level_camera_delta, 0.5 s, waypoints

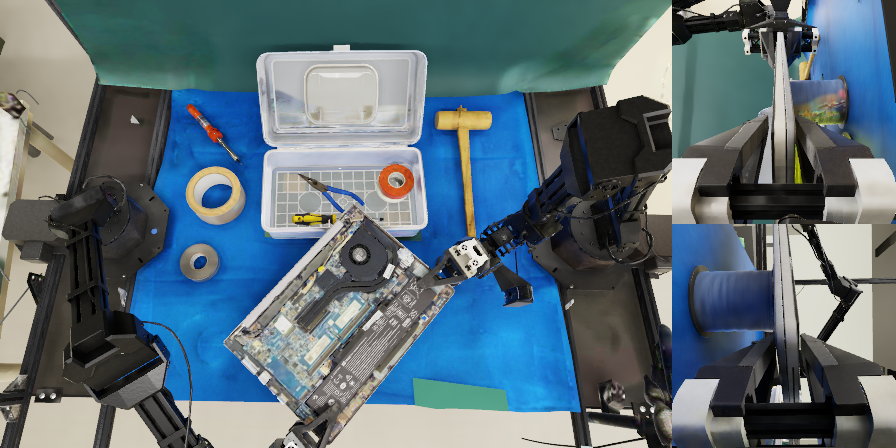R 156 722 140, -87 -1 -50, 2 -100 -1, 15. L -7 731 -69, 72 -1 70, -2 100 4, 15. Camera 818, 0 94 33, 100 0 0

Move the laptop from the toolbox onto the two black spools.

R499505498499499498538 L504497498497501498539
